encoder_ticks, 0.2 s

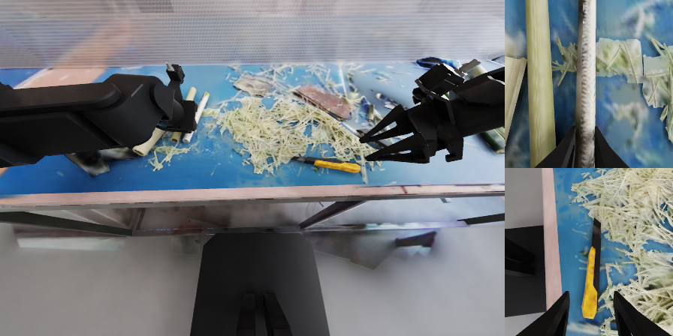R joints -76 78 78 -123 -87 39 49, 392 -203 84, 8 66 -75, 99 -12 1, 41. L joints 76 -49 -88 130 78 74 -58, 528 202 17, 50 -5 -86, -12 -99 -1, 17. Torso joints 140. Base. Camera 219 26 305, 50 0 -86, 0 -100 -1
1183,2935,2933,652,1064,2491,2601,41,2907,1490,1046,3525,2933,2890,1383,17,140,0,0,2048

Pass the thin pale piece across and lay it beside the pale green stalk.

1183,2935,2933,652,1064,2491,2601,42,2905,1490,1049,3524,2933,2889,1383,0,140,0,0,2048
